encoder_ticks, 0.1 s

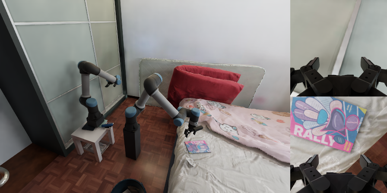R joints -278 -63 101 -128 -90 38, 53 -862 510, 0 0 -100, -70 71 0, 85. L joints -198 -79 117 -114 -36 49, 532 426 629, 11 82 -56, -94 -9 -32, 85. Camera -994 -804 1485, 81 32 -49, 37 -93 0
-1112,1331,3203,587,1024,2479,85,-210,1154,3382,753,1640,2606,85

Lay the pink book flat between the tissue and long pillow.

-1103,1338,3191,594,1026,2489,85,-210,1154,3382,753,1640,2606,85
